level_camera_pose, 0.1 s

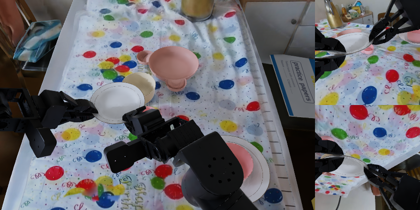R -71 597 442, -47 60 65, -29 -80 52, 5. L -175 598 473, 67 59 45, -52 81 -28, 7. Camera 699, 0 77 64, 100 0 0
R482649361453560565471420552005 L456649368567559545448581472007

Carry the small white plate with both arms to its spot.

R484650357454560566472420553000 L458650365568559544448581472000
